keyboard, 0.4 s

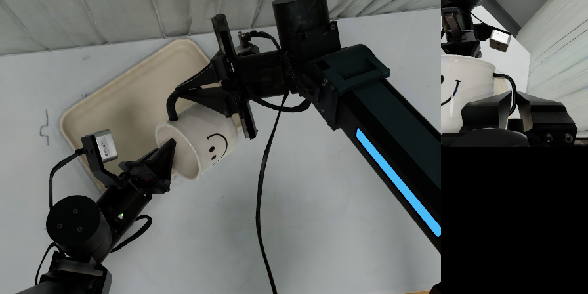R -50 544 235, -93 38 -1, -27 -66 70, 7. L -77 618 175, 53 21 82, -58 79 18, 5. Camera 759, 0 96 27, 100 0 0

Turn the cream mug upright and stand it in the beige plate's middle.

R> a1 f4 z19 L> r2 k1 x5
